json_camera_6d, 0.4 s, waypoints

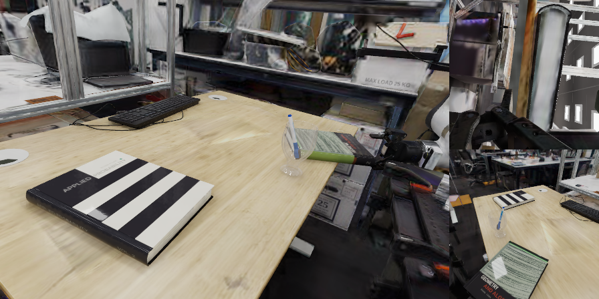R 469 -4 877, -100 -8 -1, 8 -86 -50, 87. Camera 346, 11 -90 -43
{"arm": {"position": [0.469, -0.004, 0.877], "rotation": [-0.035, 0.500, -0.865, 0.076, -0.862, -0.501], "gripper": 0.087}}

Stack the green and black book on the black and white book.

{"arm": {"position": [0.441, -0.002, 0.889], "rotation": [-0.039, 0.426, -0.904, 0.115, -0.897, -0.428], "gripper": 0.087}}
